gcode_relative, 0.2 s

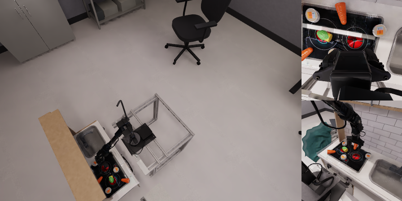R 269 14 122, 15 8 -99, 19 -98 -5, 56. Camera 106 360 1350, -29 -40 -87, -80 59 0

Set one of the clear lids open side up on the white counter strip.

G91 G1 X2.8 Y6.7 Z-1.7 A2.6 B0.9 C-3.9 S56.0
